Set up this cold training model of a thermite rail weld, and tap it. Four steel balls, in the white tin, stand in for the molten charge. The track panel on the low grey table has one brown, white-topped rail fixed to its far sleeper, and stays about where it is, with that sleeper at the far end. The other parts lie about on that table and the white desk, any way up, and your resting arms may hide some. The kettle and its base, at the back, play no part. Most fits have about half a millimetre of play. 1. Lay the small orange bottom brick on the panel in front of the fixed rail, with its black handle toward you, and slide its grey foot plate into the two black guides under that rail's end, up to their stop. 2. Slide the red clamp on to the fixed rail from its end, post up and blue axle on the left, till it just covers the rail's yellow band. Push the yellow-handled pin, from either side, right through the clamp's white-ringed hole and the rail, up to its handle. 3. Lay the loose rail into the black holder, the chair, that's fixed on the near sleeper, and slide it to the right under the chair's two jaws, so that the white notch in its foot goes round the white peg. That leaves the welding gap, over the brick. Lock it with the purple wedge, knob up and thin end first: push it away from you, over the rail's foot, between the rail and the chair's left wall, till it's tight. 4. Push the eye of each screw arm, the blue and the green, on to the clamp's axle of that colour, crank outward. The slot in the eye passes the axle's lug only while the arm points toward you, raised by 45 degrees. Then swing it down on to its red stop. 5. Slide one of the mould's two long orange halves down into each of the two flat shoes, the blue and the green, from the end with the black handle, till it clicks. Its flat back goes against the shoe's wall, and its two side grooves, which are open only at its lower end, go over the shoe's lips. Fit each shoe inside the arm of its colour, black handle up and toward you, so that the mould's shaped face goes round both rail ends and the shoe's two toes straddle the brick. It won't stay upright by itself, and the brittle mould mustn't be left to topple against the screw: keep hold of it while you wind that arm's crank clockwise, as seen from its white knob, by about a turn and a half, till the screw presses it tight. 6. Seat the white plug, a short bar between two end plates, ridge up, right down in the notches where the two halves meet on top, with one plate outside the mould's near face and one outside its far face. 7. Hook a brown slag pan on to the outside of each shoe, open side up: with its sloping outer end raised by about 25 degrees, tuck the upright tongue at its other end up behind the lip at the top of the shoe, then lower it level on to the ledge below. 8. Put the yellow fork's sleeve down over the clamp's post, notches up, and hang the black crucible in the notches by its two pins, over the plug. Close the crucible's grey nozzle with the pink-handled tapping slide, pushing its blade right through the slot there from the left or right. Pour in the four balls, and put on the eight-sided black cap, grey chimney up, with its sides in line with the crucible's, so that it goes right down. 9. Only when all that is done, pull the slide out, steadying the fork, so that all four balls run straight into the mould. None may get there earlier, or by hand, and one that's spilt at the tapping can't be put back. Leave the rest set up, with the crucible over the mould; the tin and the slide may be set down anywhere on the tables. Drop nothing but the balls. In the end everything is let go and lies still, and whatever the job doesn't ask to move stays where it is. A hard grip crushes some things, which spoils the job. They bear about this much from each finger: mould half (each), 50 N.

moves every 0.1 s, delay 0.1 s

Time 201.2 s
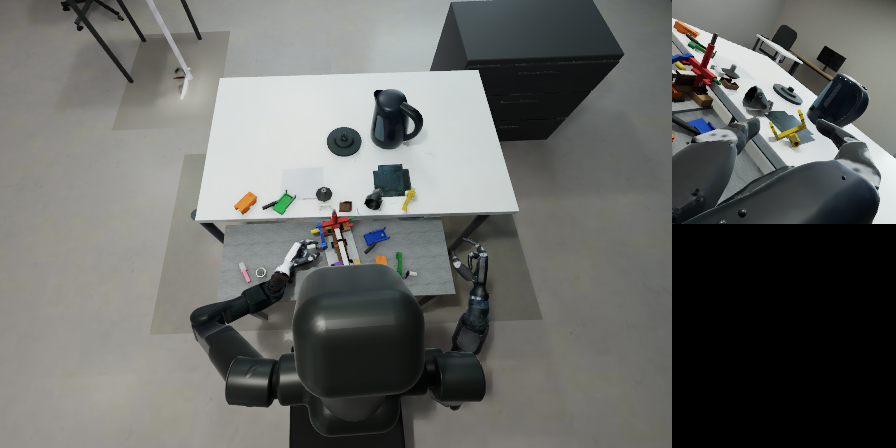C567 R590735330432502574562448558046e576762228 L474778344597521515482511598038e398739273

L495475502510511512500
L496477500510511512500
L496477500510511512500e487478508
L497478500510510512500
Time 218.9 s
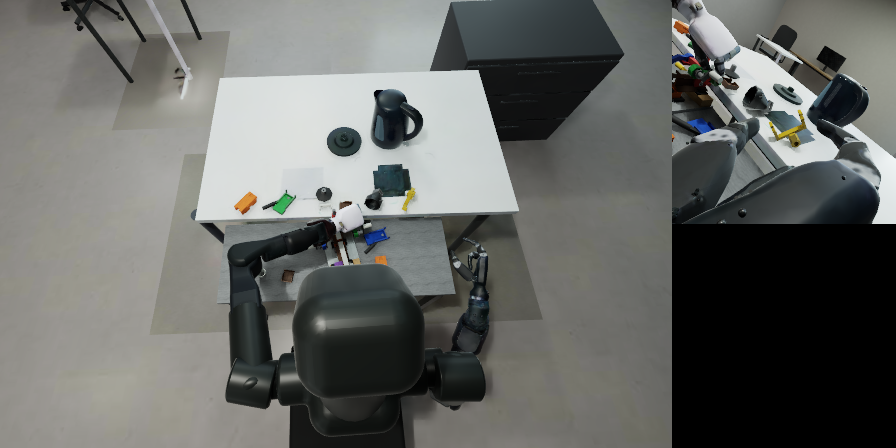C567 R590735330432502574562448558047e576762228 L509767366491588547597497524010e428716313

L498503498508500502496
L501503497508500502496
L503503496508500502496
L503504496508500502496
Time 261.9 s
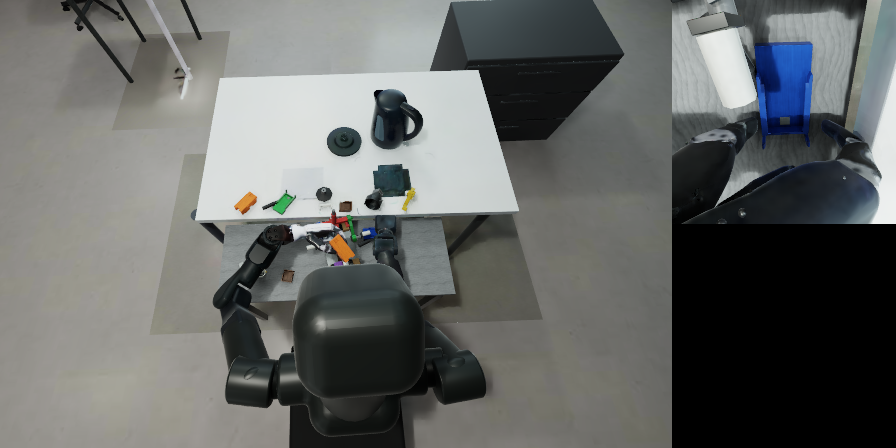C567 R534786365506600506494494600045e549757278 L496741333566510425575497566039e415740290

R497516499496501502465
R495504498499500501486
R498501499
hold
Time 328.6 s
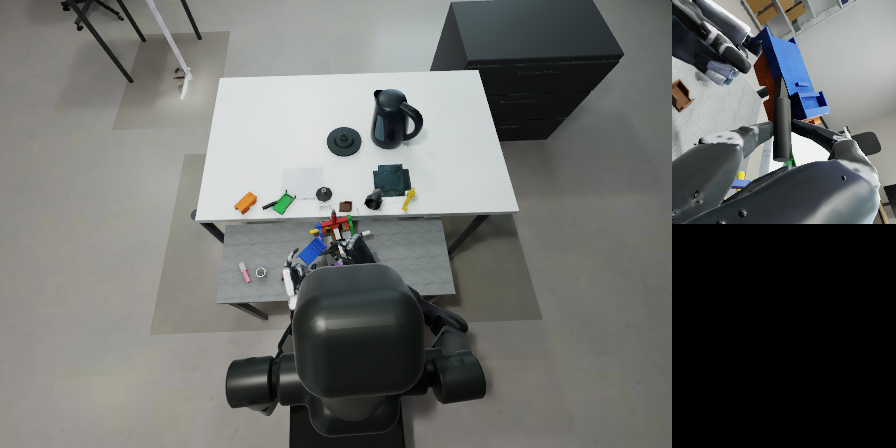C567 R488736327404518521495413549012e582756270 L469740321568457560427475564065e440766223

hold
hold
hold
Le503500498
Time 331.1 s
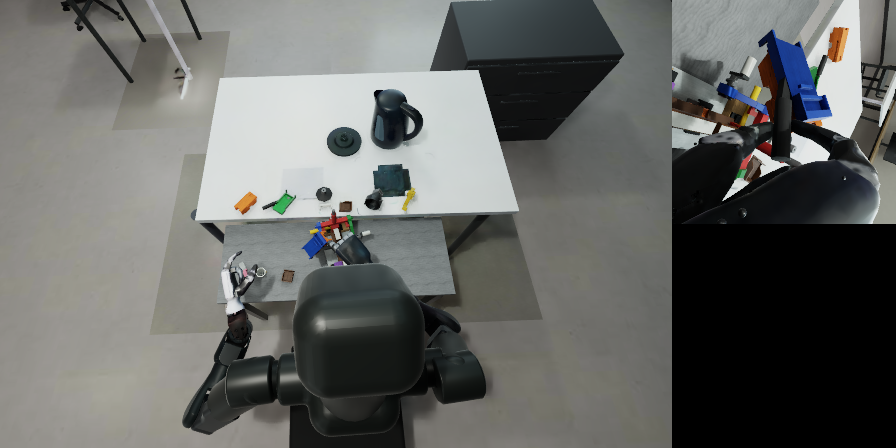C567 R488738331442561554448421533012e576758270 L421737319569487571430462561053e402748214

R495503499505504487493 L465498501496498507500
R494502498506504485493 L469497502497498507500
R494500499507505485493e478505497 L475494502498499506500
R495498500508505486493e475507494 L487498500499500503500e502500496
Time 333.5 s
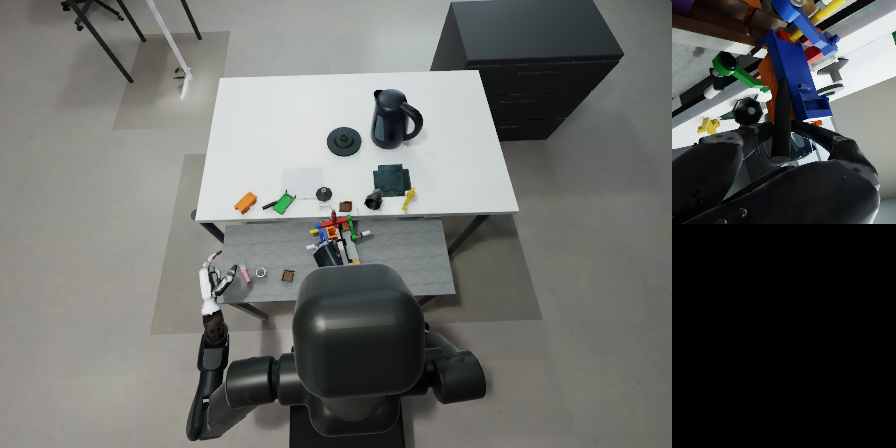C567 R488751338523548585414469541012e554761269 L407735319569498573433458562053e405749210

hold
hold
hold
hold
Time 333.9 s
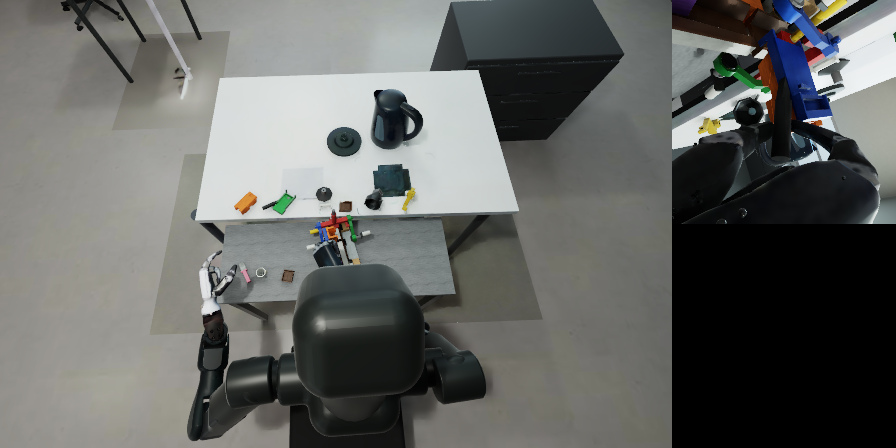C567 R488751338523548585414469541012e554761269 L407735319569498573434458562053e406749210

hold
R500502501499500500493
R498504502497500499493
R498506502496500499493
R497506501496500499493
R499505501496500499493
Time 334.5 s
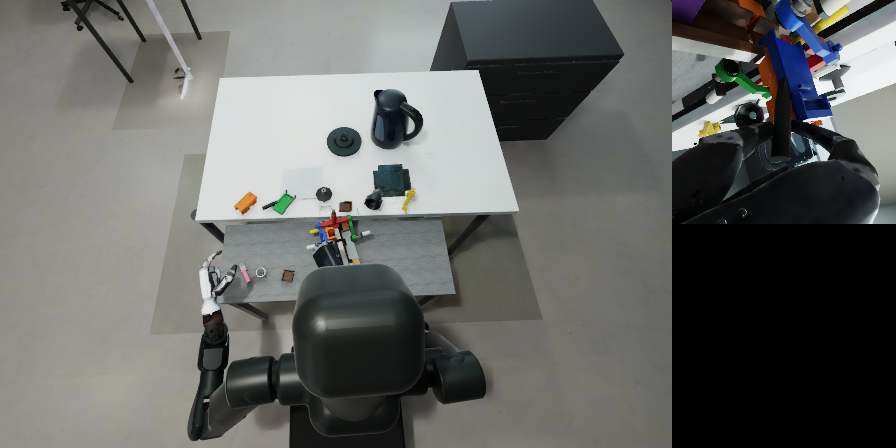C567 R488753338523550583414471542012e554761269 L407735319569498572434458562053e406750210

R498505501496500499493
R499502501
hold
hold
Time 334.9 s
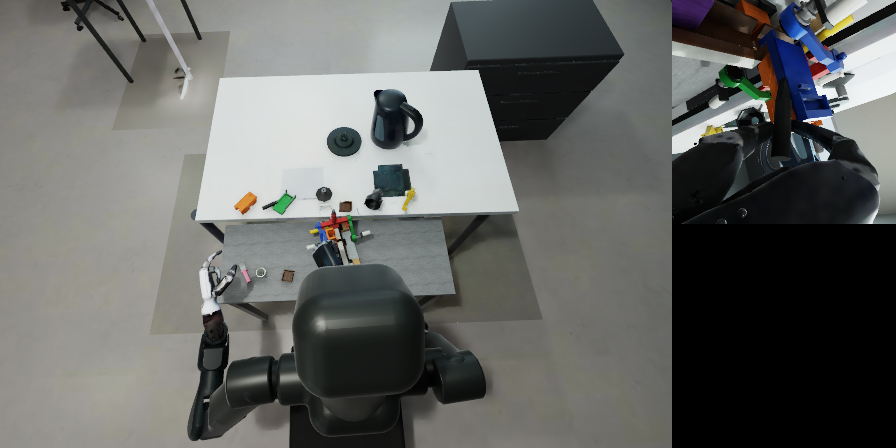C567 R488755338524553581414473543012e553760269 L407735319569498572434458562053e406750210

hold
R501502500499501500493
R503504501
R502506500
R502507499500500499493
R501505499
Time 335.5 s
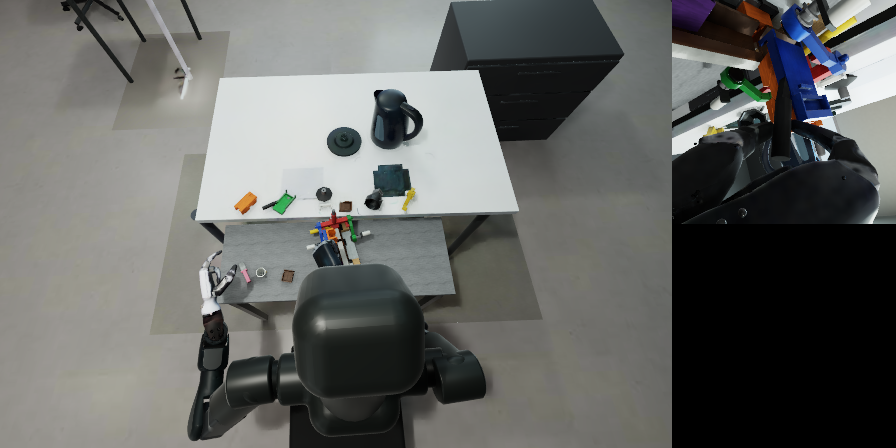C567 R488756339525554581414474544012e553760269 L407735319569498572434458562053e406750210

R501504500
R501504500
R501504500
R501505500
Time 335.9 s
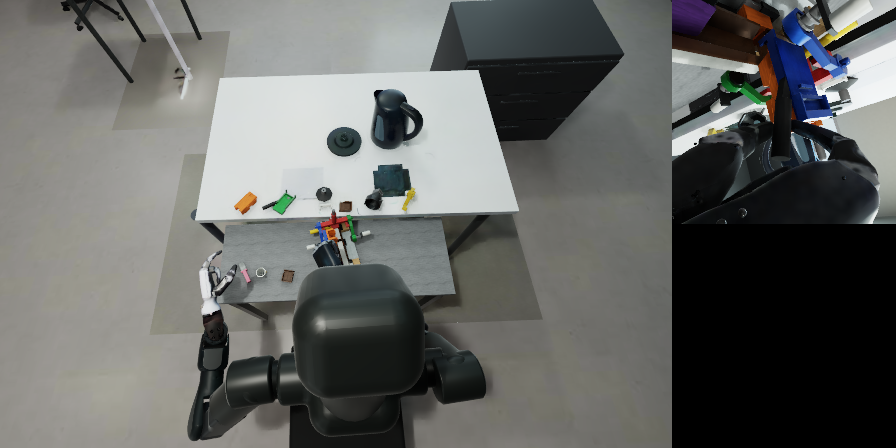C567 R488757339525554581414474544012e553761269 L407735319569498572434458562053e406750210

R501505500
R502505500
R502505500
R502503500
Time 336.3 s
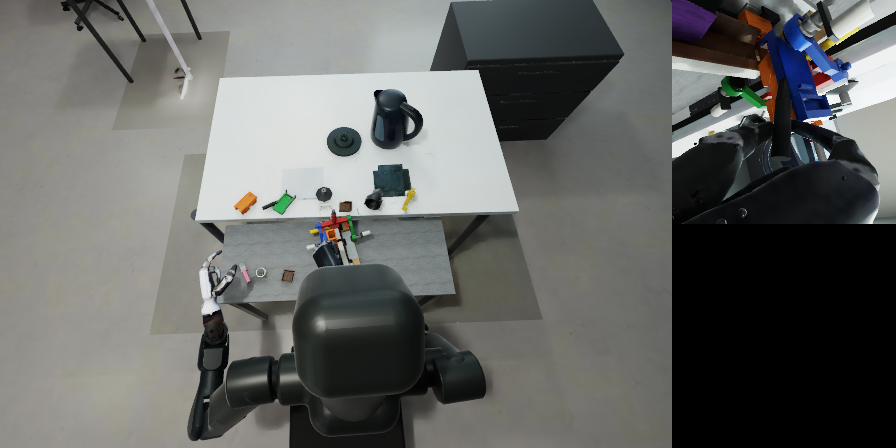C567 R488758339525554581414474544012e553761268 L407735319569498572434458562053e406750210

R501502499
hold
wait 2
R501505500
R501510500
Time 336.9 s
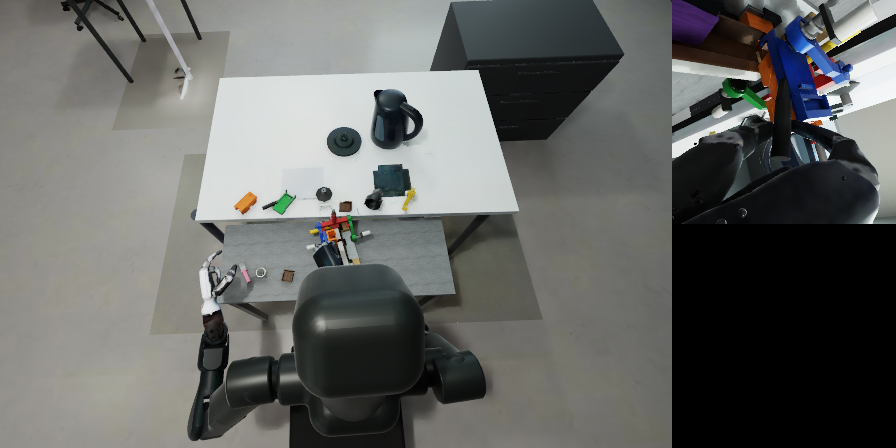C567 R488759339525553581414474544012e553761268 L407735319569498572434458562053e406750210

R501514499
R501514499
R501510499
R501508500
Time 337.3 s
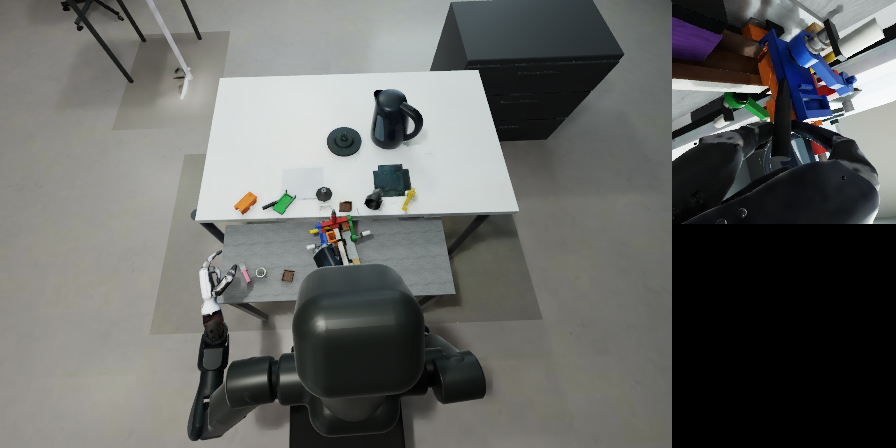C567 R488763338525553581414474544012e554762266 L407735319569498572434458562053e406750210

R501508500e497503490
R501508500e496503488
R502508498
R499507498
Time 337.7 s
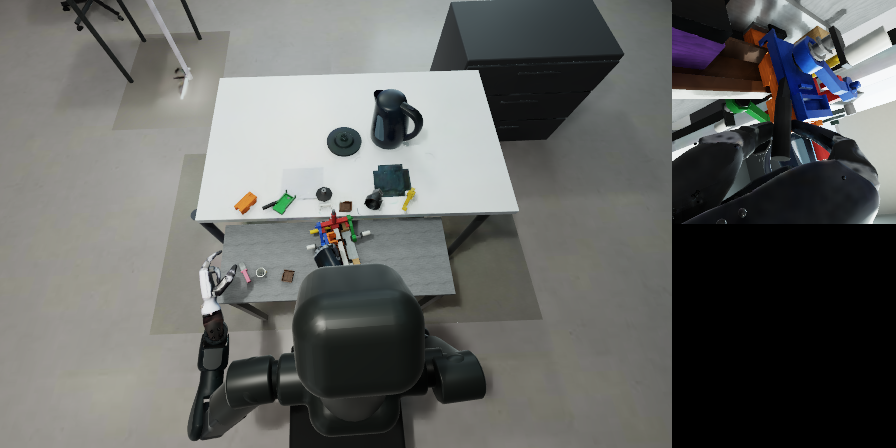C567 R488766339525553581414474543012e554762264 L407735319569498572434458562053e406750210

R499505499
R499503500
hold
hold
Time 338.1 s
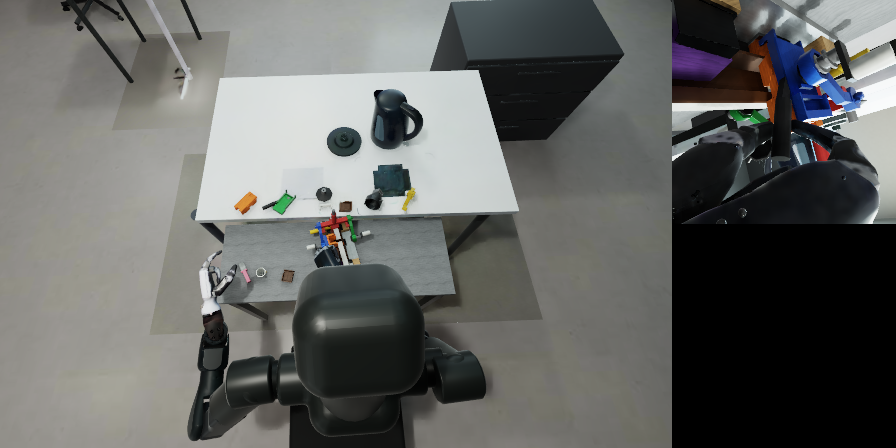C567 R488768338525553581414475543012e554763263 L407735319569498572434458562053e406750210

hold
R501497500501501501493
R503496501
R502497500
R501498500
hold
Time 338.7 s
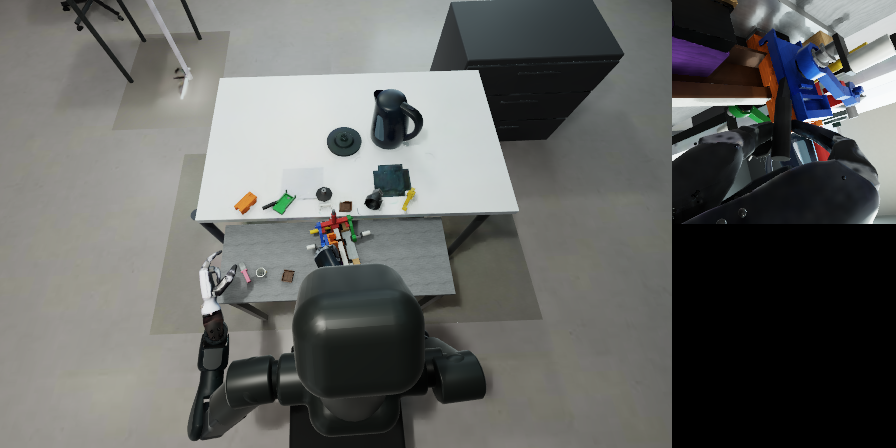C567 R488766339525552581414473544012e554763263 L407735319569498572434458562053e406750210

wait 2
R501501499500497500493
R502503498500493499493
R505502500500495498493
R509502502
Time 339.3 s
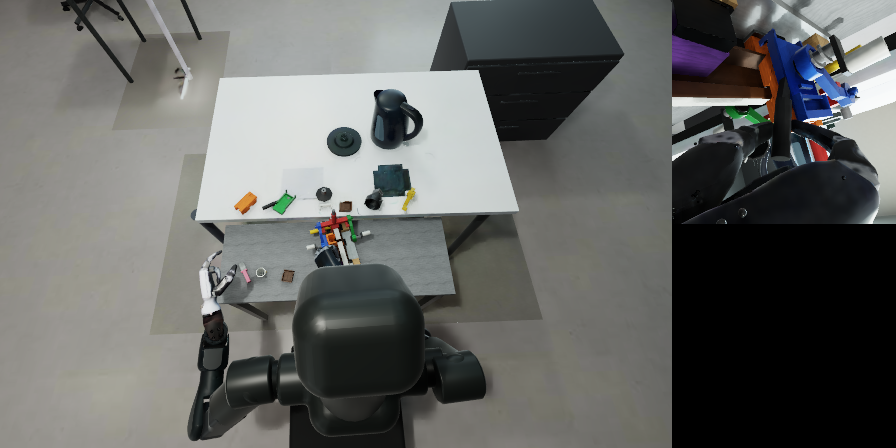C567 R489767338521553582412473540012e555763263 L407735319569498572434458562053e406750210

R505501503
R502501503e499501497
R500500503e496501497
R500500503499501501493
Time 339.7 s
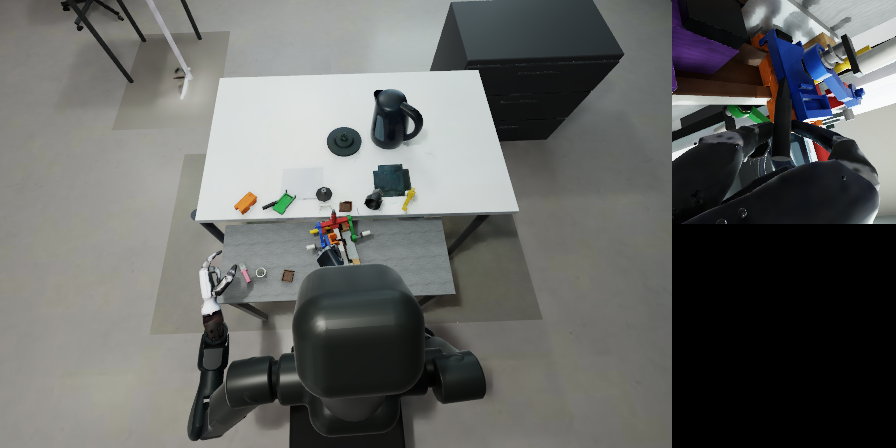C567 R490767339521552583412474539012e558762263 L407735319569498572434458562053e406750210

R500500503500502501493
R501499503500502500493
R502500500500504500493
R503501498500505500493
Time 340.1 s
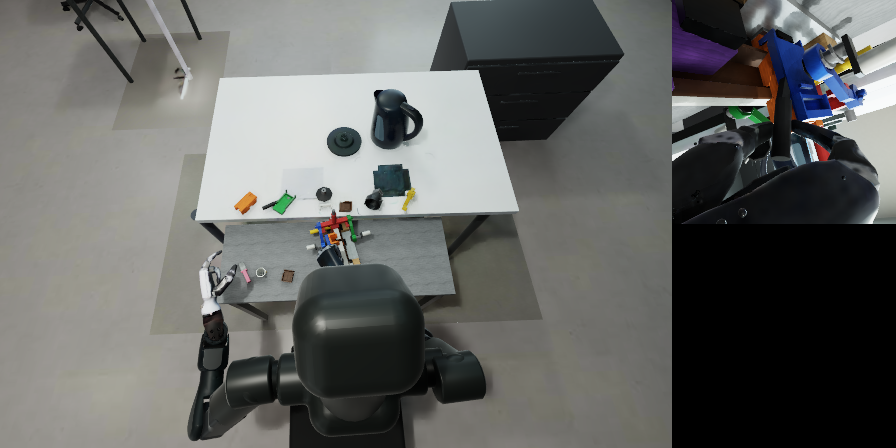C567 R490767339522553582412474540012e556763262 L407735319569498572434458562053e406750210

R502501499500504500493
hold
hold
hold
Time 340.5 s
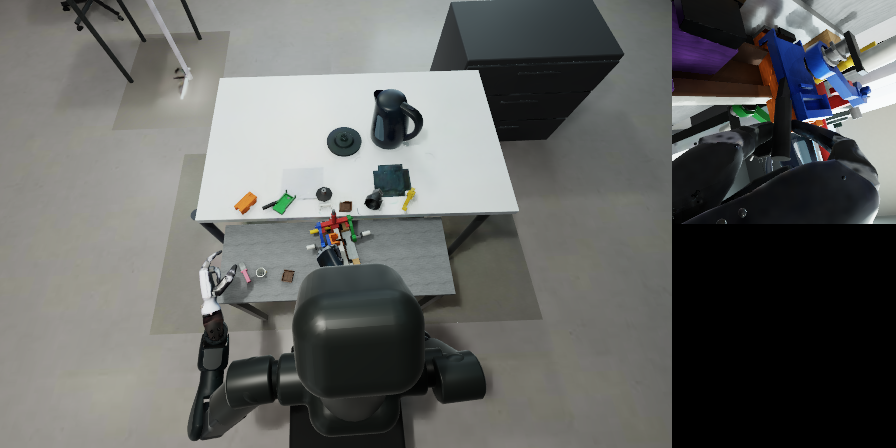C567 R490767339525552581414474543012e555763261 L407735319569498572434458562053e406750210

hold
L508504502498501501500
L515509505496502503500
L525514508495502505500
L531517510495503506500e512511508
L526512508496503503500
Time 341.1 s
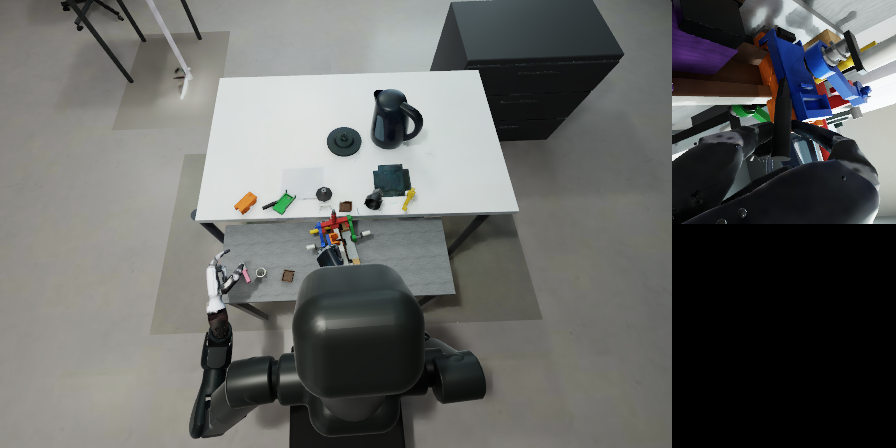C567 R490767339525552581414474543012e555763261 L413739321570507571438458566053e407751211

L525512509497502504490
L528515512496502508490
L530516513496503507495
L531515513496504508500
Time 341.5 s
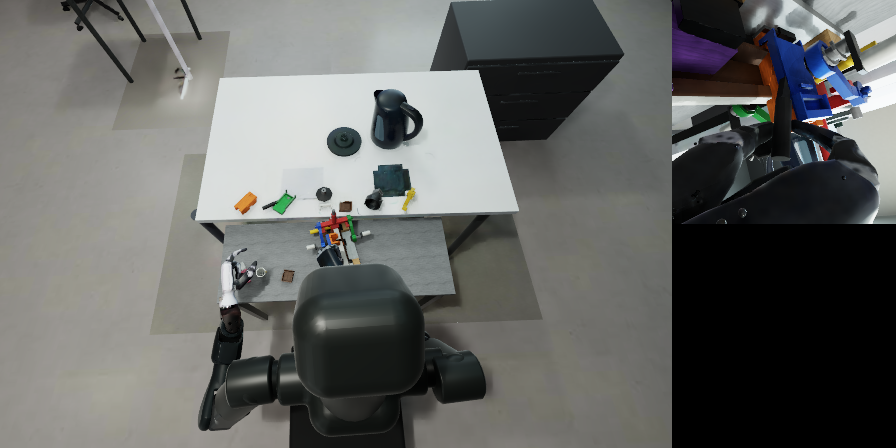C567 R490767339525552581414474543012e555763261 L423745326571518568444457570043e410754215

L531517513496504509500
L531516512496503508500
L532516511496503509500
L533517510496504510500
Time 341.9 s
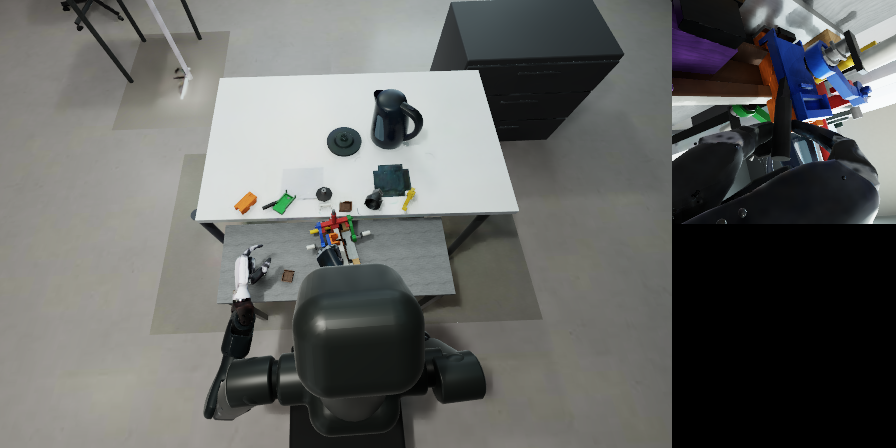C567 R490767339525552581414474543012e555763261 L433752331570532564452454575043e412757221

L533515510497505509500
L533516509497505509500
L534518509498505510500e518510514
L533518508498505510500e521511513
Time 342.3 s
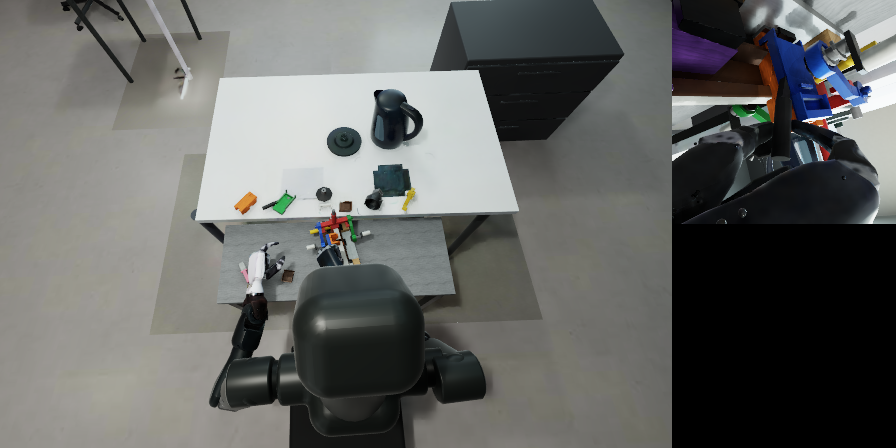C567 R490767339525552581414474543012e555763261 L445758335567545559463451579043e415760226

L530516507498504507500
L525513506499503506500
L521512505499503506500
L517510504499503505500
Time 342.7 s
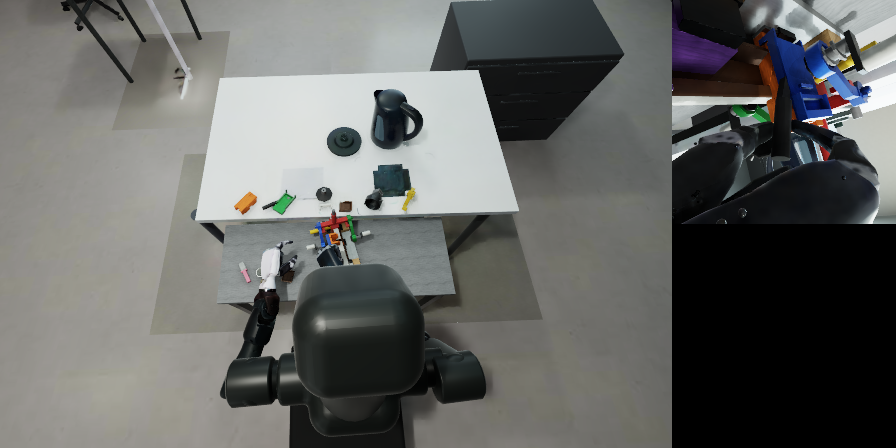C567 R490767339525552581414474543012e555763261 L455763338564554555473449582043e421763231

L512508503499502503500e517506502
L510507502500501502500e520507500
L509505502500501501500
L507506501
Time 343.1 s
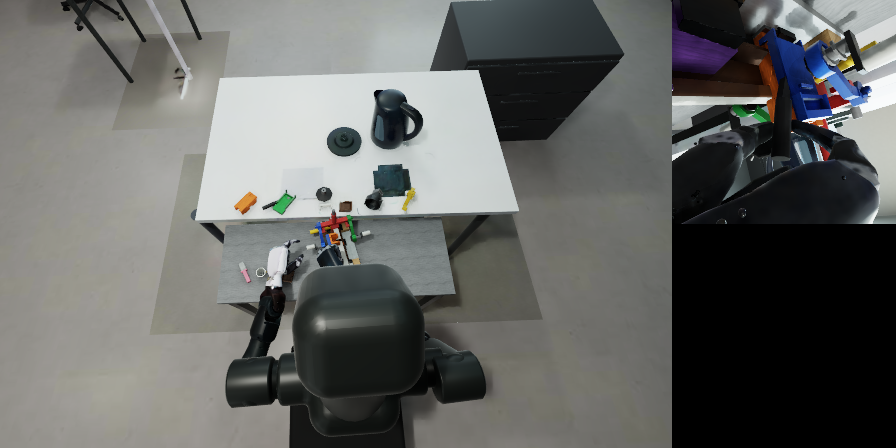C567 R490767339525552581414474543012e555763261 L460766339563557553477448582043e426764233

L507506501499501502500
L508505501500501502500e513504500
L510504501500502502500e515504500
L507503500
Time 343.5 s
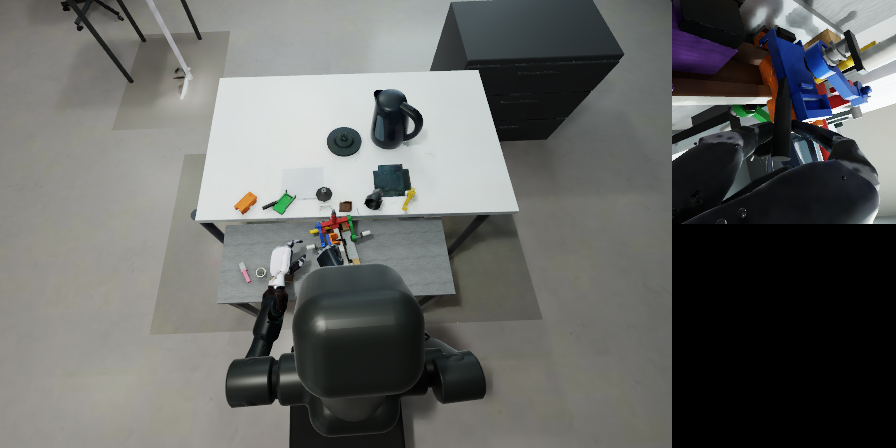C567 R490767339525552581414474543012e555763261 L463768340562559552480448583043e428765233

L502503500
L500502500
hold
hold
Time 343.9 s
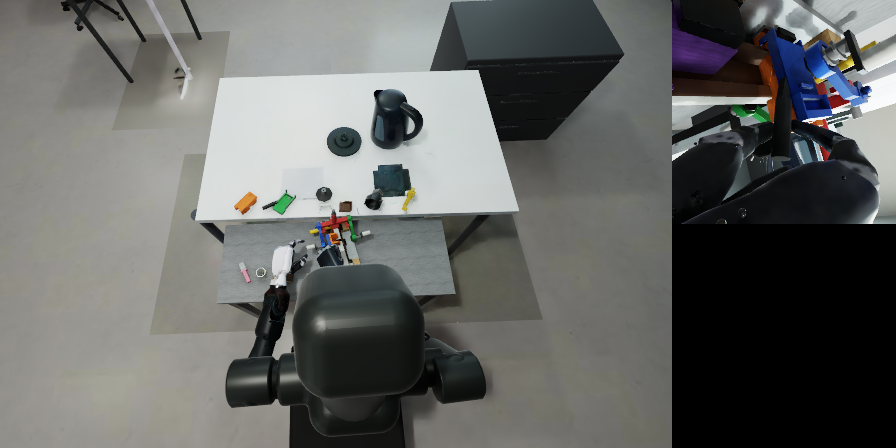C567 R490767339525552581414474543012e555763261 L464768340562559552481448583043e431766233

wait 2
L504504503
L507506506500501501500
L507504506
L507502506
L507503505e511502504
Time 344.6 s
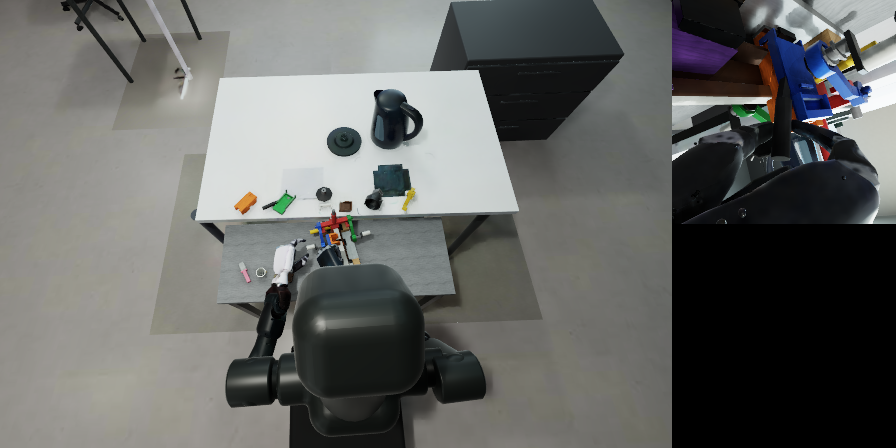C567 R490767339525552581414474543012e555763261 L465770342561561551481449584043e432766235

L508504504e513503503
L505502503
L503503504
L504503504
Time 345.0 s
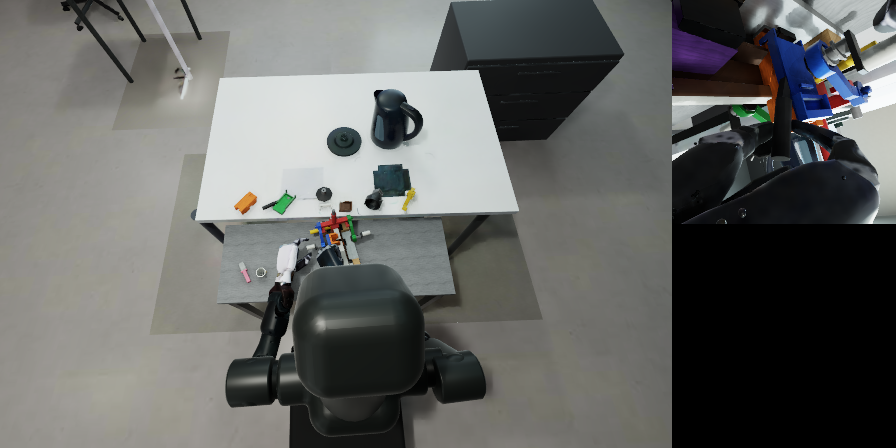C567 R490767339525552581414474543012e555763261 L467772343562560551482448584043e435767236

L504502503
L503499502
L501498501
L501498501501500500461
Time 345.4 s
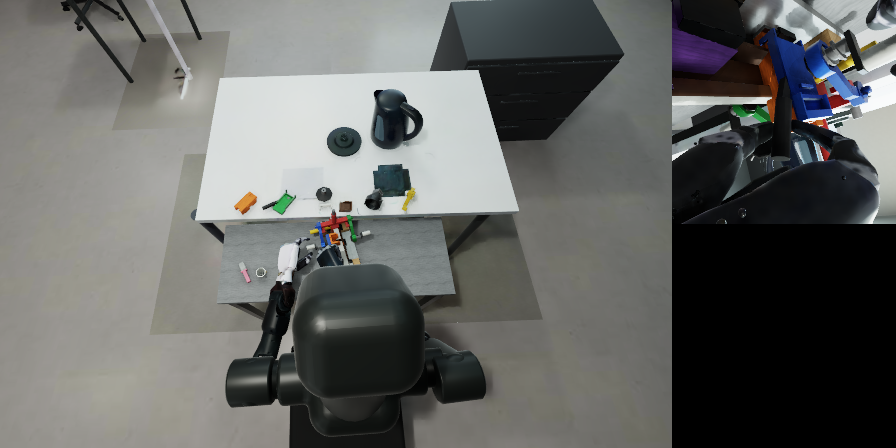C567 R490767339525552581414474543012e555763261 L468773344562560550482449584043e436767237

L501498500501500500461
L501498500501500500490
L500499500500500500493
L500499500500500500493
L500500500500500500493
Le505501499
Le506501499
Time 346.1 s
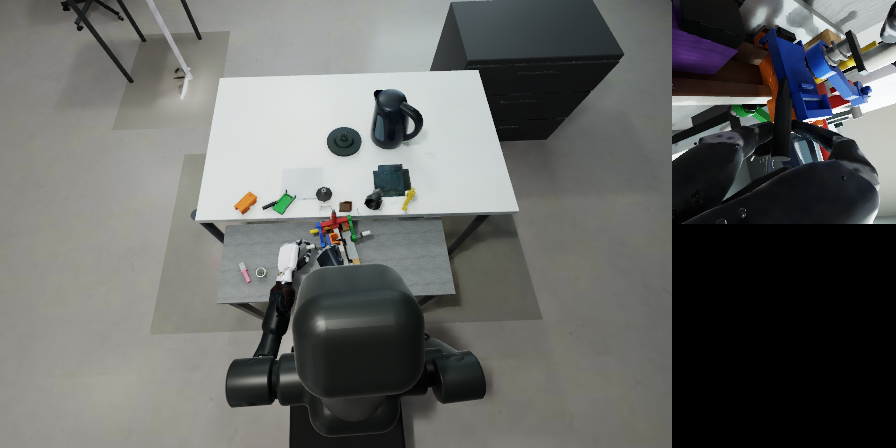C567 R490767339525552581414474543012e555763261 L468773344561560551482448583013e436767237

hold
hold
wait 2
L501502494
L502503489
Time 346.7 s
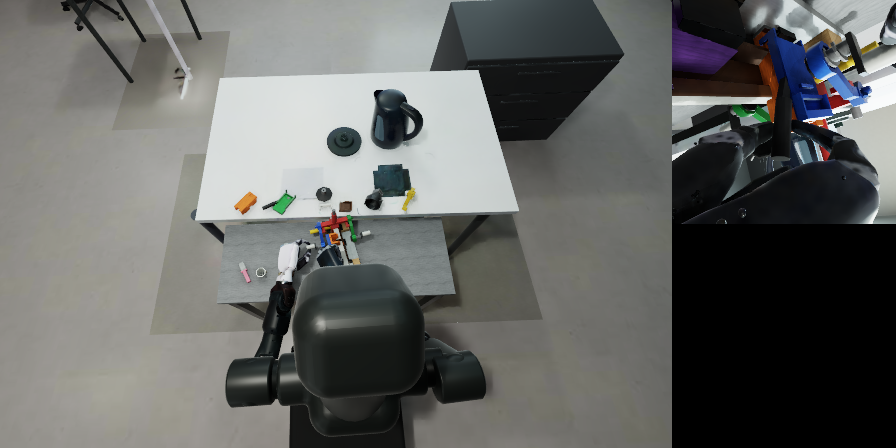C567 R490767339525552581414474543012e555763261 L468772344561560551482448583013e437767236

L503507486
L503510485
L503514489
L502517492
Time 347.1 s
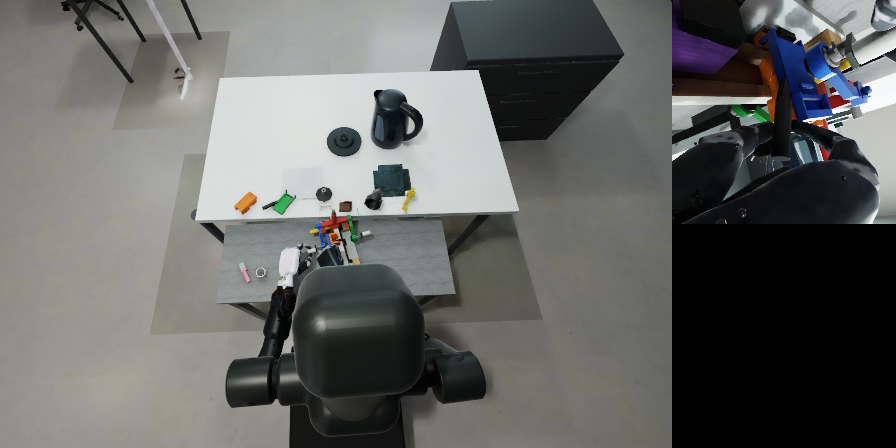C567 R490767339525552581414474543012e555763261 L469774340562560551482447583013e438767233

L501518499
L501518504
L499516509
L498512513
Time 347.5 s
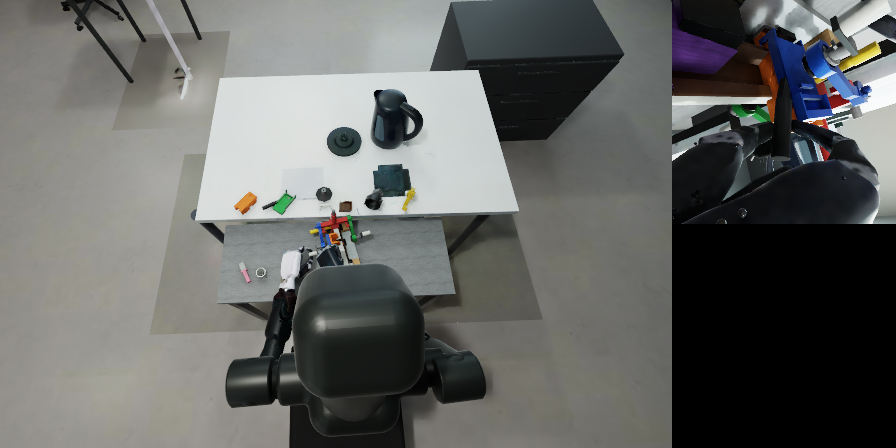C567 R490767339525552581414474543012e555763261 L469780340562560551482448583013e438767233

L498507516
L498504517
L499498517
L499494516
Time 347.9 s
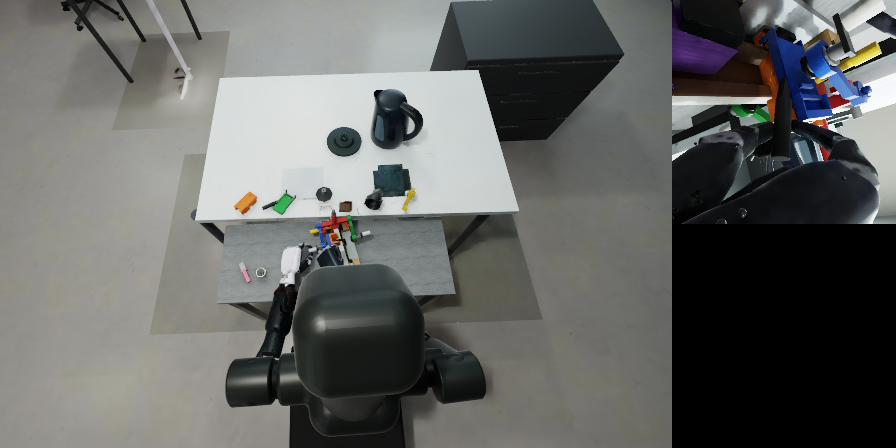C567 R490767339525552581414474543012e555763261 L469782345561560551482448583013e438767238

L499490513
L499487511
L499488508
L499489505
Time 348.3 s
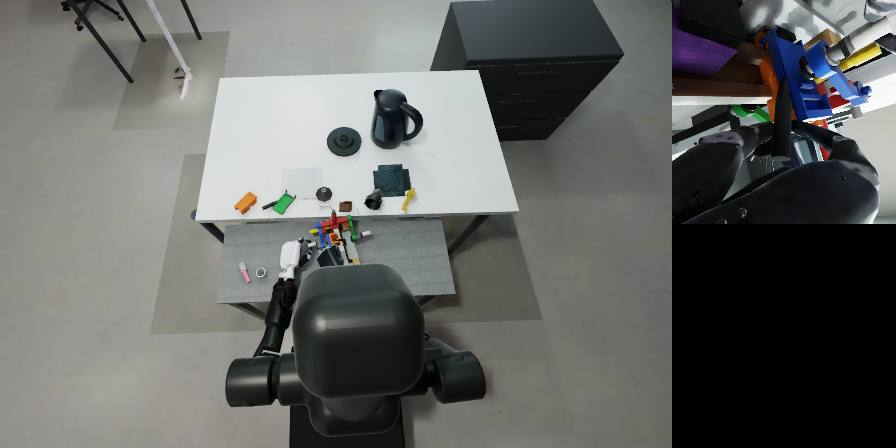C567 R490767339525552581414474543012e555763261 L468779349562560551482448583013e438767242

L499490502
L500489501
L500490497
L501491494
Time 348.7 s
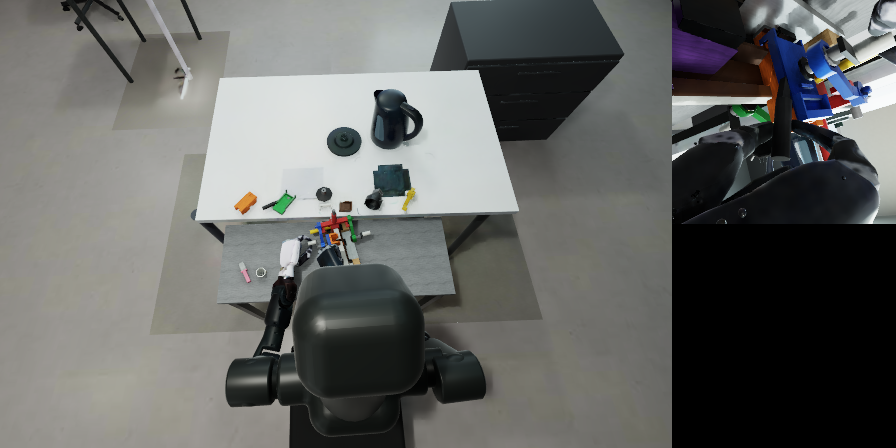C567 R490767339525552581414474543012e555763261 L469776349562560551482448584013e438767242

L501492492
L501493492
L501495492
L502496492
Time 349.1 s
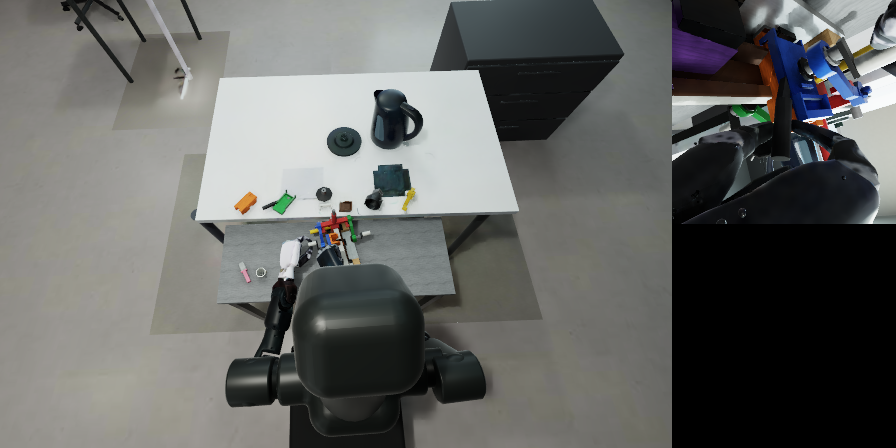C567 R490767339525552581414474543012e555763261 L469773347562560551482448583013e438767239

L502498488
L503500485
L504505485
L504508486
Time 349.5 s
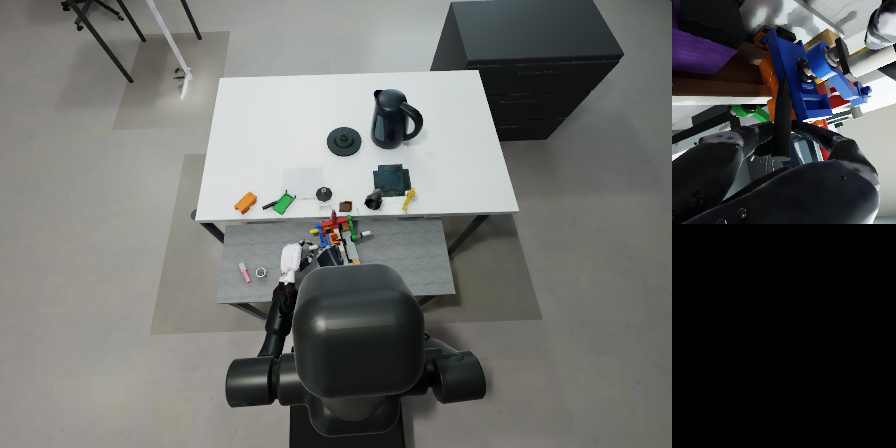C567 R490767339525552581414474543012e555763261 L471773343562560551482448583013e439767236

L503513489
L502516491
L501518497
L500519501
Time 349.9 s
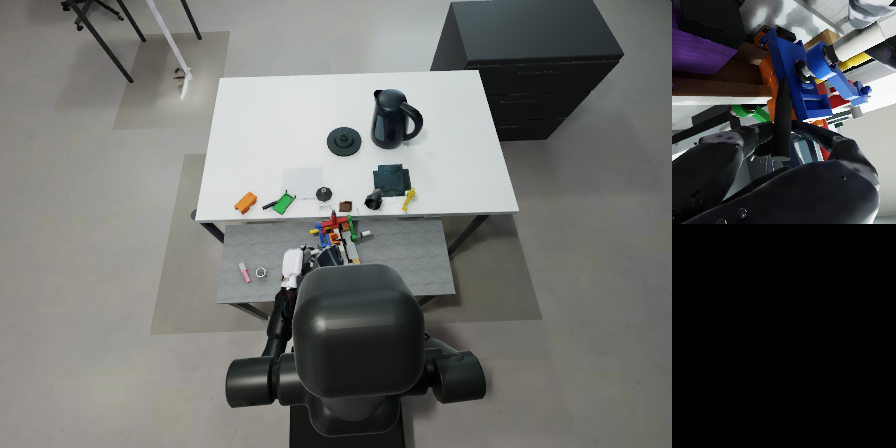C567 R490767339525552581414474543012e555763261 L472776340562559552482447583013e440767233

L498516508
L497513511
L497508509
L498505508
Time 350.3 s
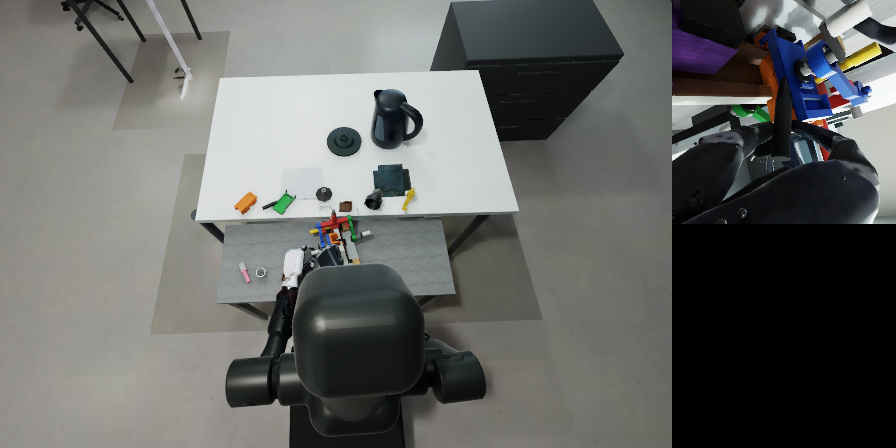C567 R490767339525552581414474543012e555763261 L471782342562560551482448583013e440767235

L497503509
L497503509
L497502508
L497500508
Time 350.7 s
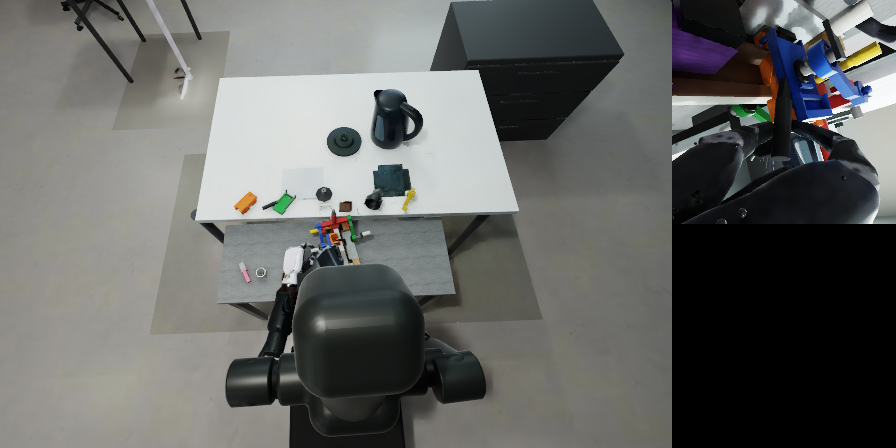C567 R490767339525552581414474544012e555763261 L471783345562560551482448583013e440767238

L497499508
L497498507
L498497507
L498497506
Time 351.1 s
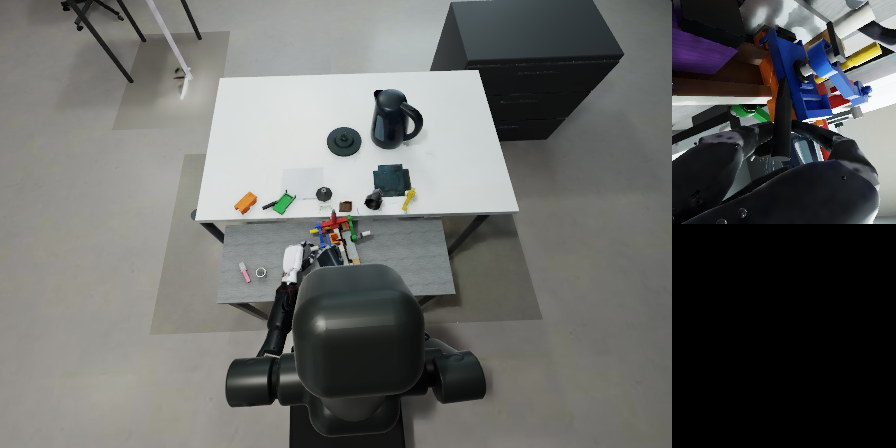C567 R490767339525552581414474544012e555763261 L471783346562560551482448583013e439767240

L498497504
L499498503
L499498503
L498499503
L498499503
L499498503
L499498502
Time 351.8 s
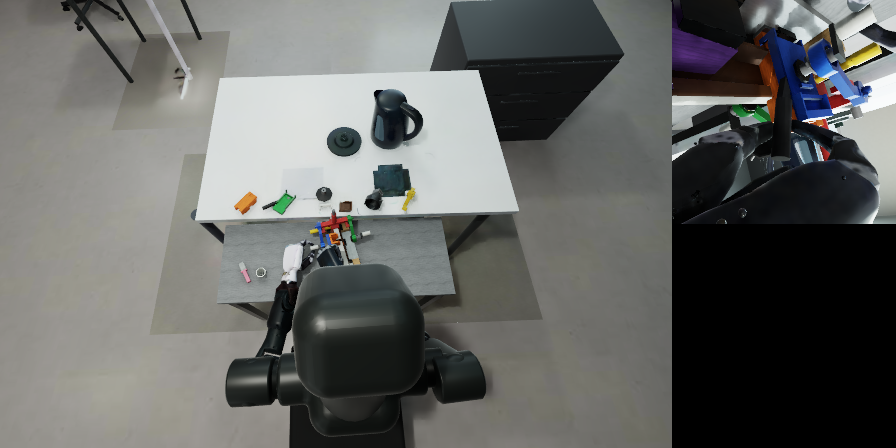C567 R490767339525552581414474544012e555763261 L470782347562560551482448583013e439767240

hold
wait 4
L498499503
L497498505
L497497505
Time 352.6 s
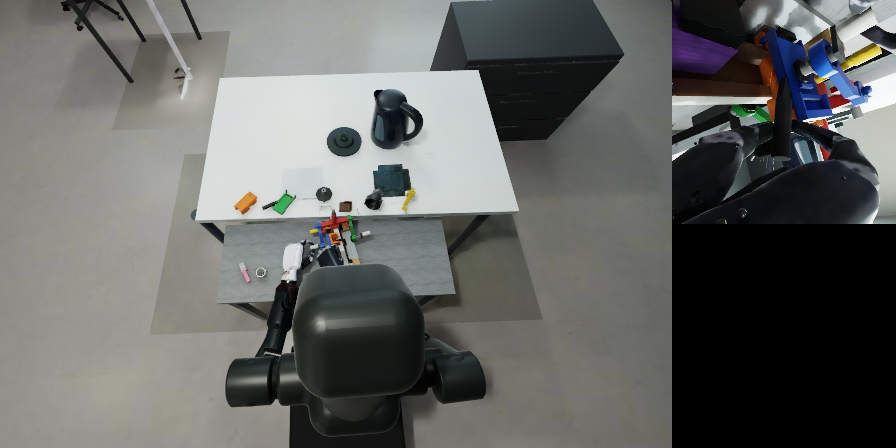C567 R490767339525552581414474544012e555763261 L470782347562560551482448584013e439767241

L498496504
L499495503
L498496503
L498497502
